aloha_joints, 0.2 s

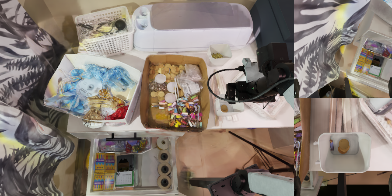R joints -21 82 72 -67 0 -2, 270 -411 169, 20 -7 -98, -32 -95 0, 97. L joints 14 76 97 -83 6 11, 275 361 316, 48 1 -88, 3 -100 0, 98. Camera 147 -10 776, 36 -14 -92, -36 -93 0
[0.241, 1.334, 1.695, -1.445, 0.106, 0.187, 1.00, -0.358, 1.438, 1.256, -1.176, -0.005, -0.036, 0.99]

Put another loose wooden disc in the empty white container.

[0.241, 1.334, 1.695, -1.445, 0.106, 0.187, 1.00, -0.365, 1.416, 1.275, -1.190, -0.010, -0.046, 1.00]
